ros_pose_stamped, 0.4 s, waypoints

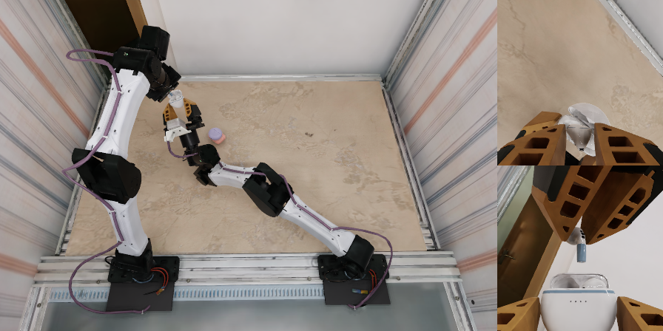R 450 213 211, 76 28 58, 7 -93 36, 49. L 458 237 268, 50 7 -86, 64 -69 32, 15. Camera -174 0 939, 49 0 -87, -1 -100 0
right_pose: {position: {x: 0.4503, y: 0.2128, z: 0.2106}, orientation: {x: 0.419, y: 0.183, z: 0.888, w: 0.047}}
right_gripper: {position: 0.0491}
left_pose: {position: {x: 0.4577, y: 0.2374, z: 0.2675}, orientation: {x: 0.885, y: 0.385, z: 0.254, w: 0.072}}
left_gripper: {position: 0.0149}

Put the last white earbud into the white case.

right_pose: {position: {x: 0.4508, y: 0.2115, z: 0.2120}, orientation: {x: 0.420, y: 0.179, z: 0.888, w: 0.046}}
right_gripper: {position: 0.0078}
left_pose: {position: {x: 0.4617, y: 0.2397, z: 0.2489}, orientation: {x: 0.880, y: 0.408, z: 0.236, w: 0.063}}
left_gripper: {position: 0.0102}
